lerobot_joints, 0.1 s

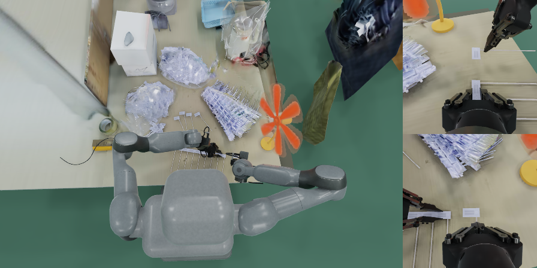R joints 34 16 -107 135 126 4 60, 324 -274 49, 37 -8 -93, -19 -98 1, 1. L joints -10 -75 79 -82 -48 21 26, 370 -187 13, -12 -64 -76, -98 19 0, 19. Camera 9 -39 1346, 36 -2 -93, -3 -100 1
{"right_j1.pos": 34.3, "right_j2.pos": 16.3, "right_j3.pos": -107.0, "right_j4.pos": 134.6, "right_j5.pos": 125.5, "right_j6.pos": 4.3, "right_j7.pos": 60.3, "right_grip.pos": 1, "left_j1.pos": -10.2, "left_j2.pos": -75.0, "left_j3.pos": 79.3, "left_j4.pos": -81.9, "left_j5.pos": -48.3, "left_j6.pos": 21.3, "left_j7.pos": 26.2, "left_grip.pos": 21}

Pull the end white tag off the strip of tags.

{"right_j1.pos": 35.1, "right_j2.pos": 15.3, "right_j3.pos": -106.8, "right_j4.pos": 135.1, "right_j5.pos": 125.8, "right_j6.pos": 3.5, "right_j7.pos": 60.5, "right_grip.pos": 0, "left_j1.pos": -10.2, "left_j2.pos": -75.0, "left_j3.pos": 79.3, "left_j4.pos": -81.9, "left_j5.pos": -48.3, "left_j6.pos": 21.3, "left_j7.pos": 26.2, "left_grip.pos": 0}
